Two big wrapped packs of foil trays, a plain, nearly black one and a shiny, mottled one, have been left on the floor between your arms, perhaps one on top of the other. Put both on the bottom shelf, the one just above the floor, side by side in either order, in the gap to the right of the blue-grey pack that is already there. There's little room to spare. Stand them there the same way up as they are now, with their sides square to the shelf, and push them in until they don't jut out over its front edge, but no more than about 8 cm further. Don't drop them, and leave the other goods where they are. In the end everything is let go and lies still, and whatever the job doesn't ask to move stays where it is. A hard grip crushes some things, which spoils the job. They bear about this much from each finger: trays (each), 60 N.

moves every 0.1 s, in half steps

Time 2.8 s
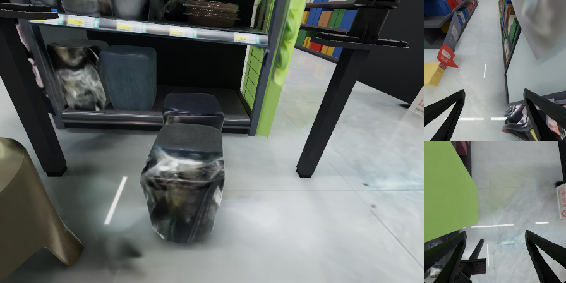C532 R629434462499587549600498505098 L315437437493556583600499509098

R482502478503492497500 L498474486502500508500
R464504458504482493500 L497448472506500517500
R450498443510474489500 L496420462509502527500
R460482459515476488500 L496416468511502528500
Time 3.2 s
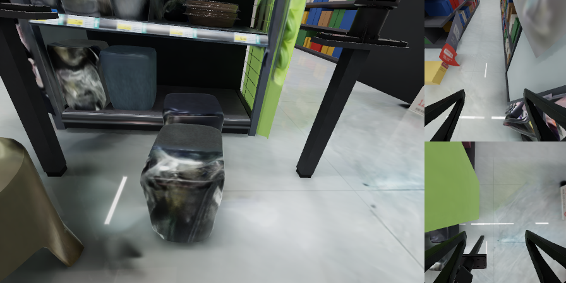C532 R623437455497588548599497511098 L314434434490556582599502511098

R456484464515474488500 L521410470512506532500
R452494465514472490500 L545410468512510532500
R442500459514470490500 L560396460514510538500
R452492473515474492500 L550404471513510536500
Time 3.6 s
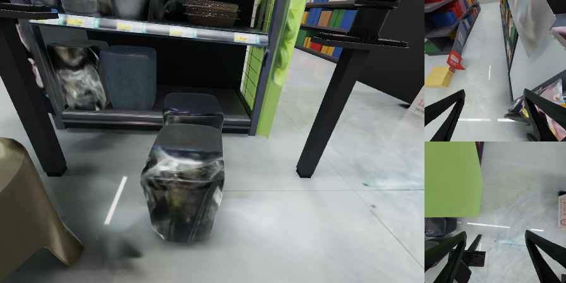C532 R616437447496586551597492522098 L318426428487553584599511509098

R451494478516472492500 L562418476511510534500
R445500477515470492500 L573432479508512533500
R433504472516466492500 L587436476508512531500
R446496481516472492500 L573450479508510525500
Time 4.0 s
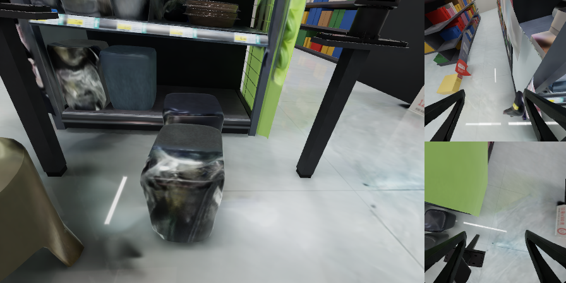C532 R608439442493584554593487533098 L328417425483548586597524505098

R448498482515472492500 L573468485506512523500
R446504483513470493500 L579482488505514519500
R439508479515468492500 L594484486503516520500
R450500484513474495500 L578478490505514519500
